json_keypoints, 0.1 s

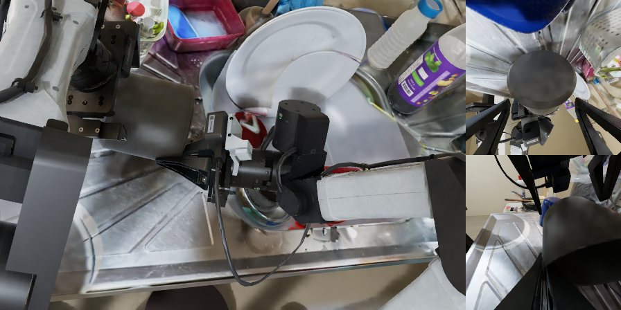R 322 -44 73, 28 91 -30, 96 -27 10, 6. L 379 23 130, 10 -61 -79, 93 -22 29, 98. Camera 2 203 695, 42 -45 -79, -21 -89 40
{"right": {"points": [287.5, -153.2, 108.3, 309.2, -40.3, 71.4, 334.2, -47.3, 73.9]}, "left": {"points": [367.4, 96.2, 224.7, 433.9, 9.5, 147.5, 323.9, 36.1, 113.3]}}

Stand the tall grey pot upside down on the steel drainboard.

{"right": {"points": [285.9, -154.0, 106.6, 311.6, -43.0, 67.8, 330.7, -48.2, 70.7]}, "left": {"points": [365.0, 101.9, 234.1, 432.2, 16.4, 156.3, 322.5, 43.3, 121.6]}}
